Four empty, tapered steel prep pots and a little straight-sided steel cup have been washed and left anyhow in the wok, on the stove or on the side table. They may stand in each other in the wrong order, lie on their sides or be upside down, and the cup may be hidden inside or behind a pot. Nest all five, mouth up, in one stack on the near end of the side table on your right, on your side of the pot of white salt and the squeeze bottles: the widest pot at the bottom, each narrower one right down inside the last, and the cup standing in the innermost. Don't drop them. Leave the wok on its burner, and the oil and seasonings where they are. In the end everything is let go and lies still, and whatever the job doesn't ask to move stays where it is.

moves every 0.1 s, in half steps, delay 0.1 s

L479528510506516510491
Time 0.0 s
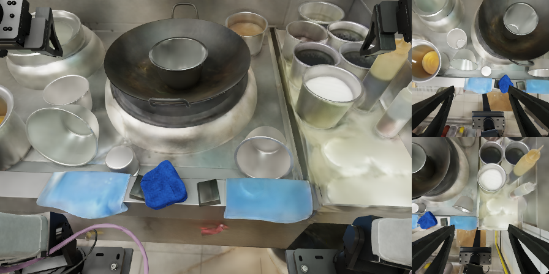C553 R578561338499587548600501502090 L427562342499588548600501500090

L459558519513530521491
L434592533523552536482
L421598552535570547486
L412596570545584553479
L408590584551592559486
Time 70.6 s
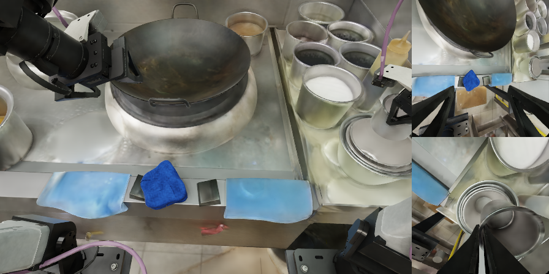C553 R603605337491598515576497565006 L462576336535584542593463497089

R491502487493500504495
R495500494
hold
hold
hold
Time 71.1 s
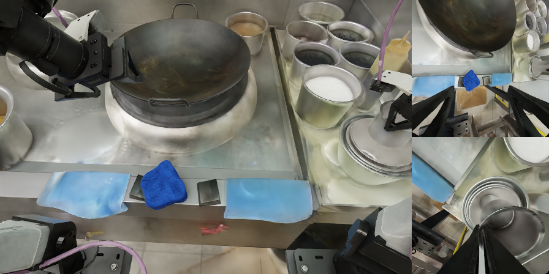C553 R602605335489599512576501565006 L462576336535584542593463497089

hold
hold
R503498503
hold
R503498503
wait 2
R503532500498498501495
R503564497497494500495
R505614493493490501495
R505644490492486499495
R510628499496486498495
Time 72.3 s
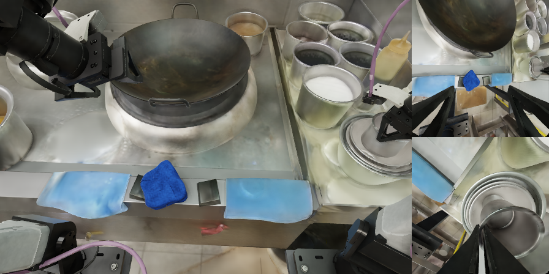C553 R601620333486599505574507567006 L462576336535584542593463497089

R515598508503488495495
R517554514508492494495
R509534508506494495495
R507518505505496496495
R504512502
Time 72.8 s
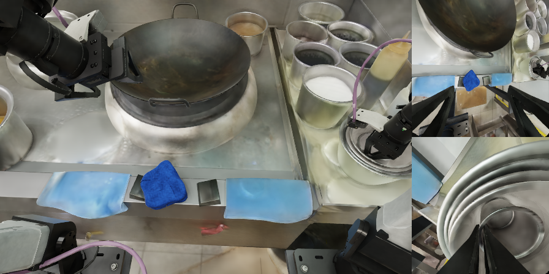C553 R603632334488599505572505570006 L462576336535584542593463497089

R500508497502498499514
R498508494500498500506
R498508491
R498508491
R496506493
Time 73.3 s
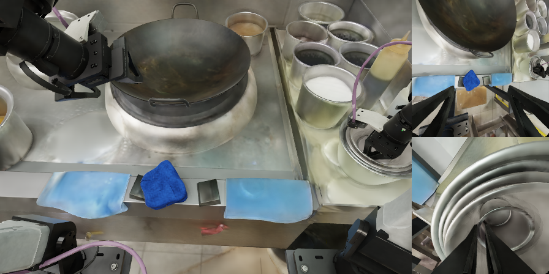C553 R603633334488599506571504570012 L462576336535584542593463497089

R498504494
R499502496
hold
hold
hold
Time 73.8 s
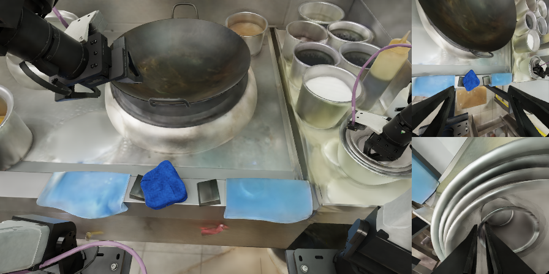C553 R603633333488599505571505570012 L462576336535584542593463497089

hold
R502472499
R506444498
R512404495
R517368499
R500350482506506500520
R476348457504510505520
R446352428503520510540
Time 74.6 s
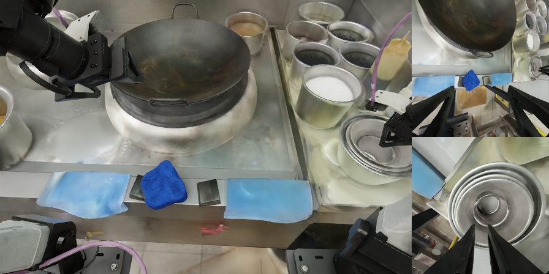C553 R606612333491599510572500569031 L462576336535584542593463497089

R430350418506528513529
R430372428507528515515
R439394441507526515500
R458438463502518514500
R472468479499514511500
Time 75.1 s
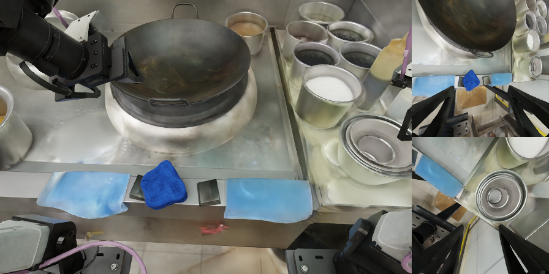C553 R597590321490598517580498559060 L462576336535584542593463497089

R481484493499508508500
R487484500502506506500
R490484503504506505500
R491484505505504503500
R494486505504504502500
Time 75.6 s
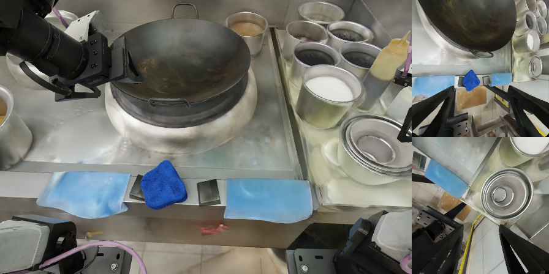C553 R596589320488598515582502557060 L462576336535584542593463497089

R497488503
R498492501
hold
hold
hold
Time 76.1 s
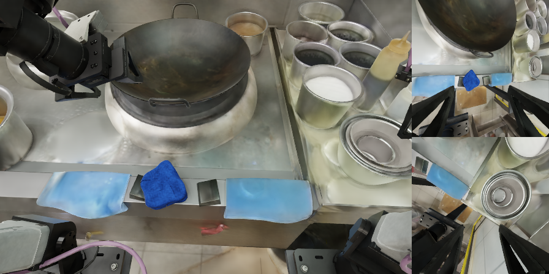C553 R595588320487598517583501555060 L462576336535584542593463497089

hold
hold
hold
hold
hold
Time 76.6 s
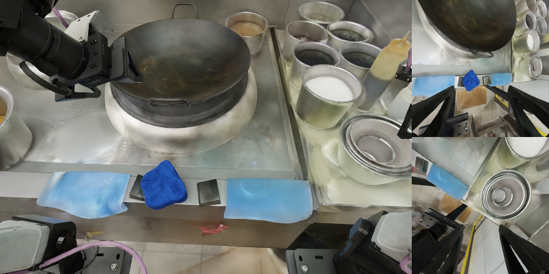C553 R595588320487598517583501555060 L462576336535584542593463497089

hold
hold
hold
hold
hold
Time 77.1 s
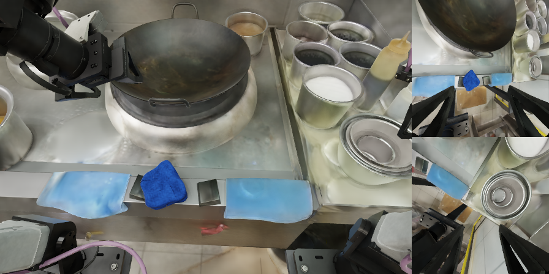C553 R595588320487598517583501555060 L462576336535584542593463497089

done
